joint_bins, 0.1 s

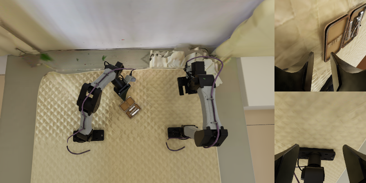R joints -1 84 76 -75 -1 -7, 240 -315 170, 13 1 -99, 10 -100 0, 80. L joints -27 131 91 -68 39 29, 244 79 22, -50 -45 -74, -57 -47 67, 30. Camera 70 -11 1111, 19 -1 -98, -3 -100 0

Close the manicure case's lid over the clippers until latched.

126 128 129 128 128 129 255 128 128 128 128 128 128 88
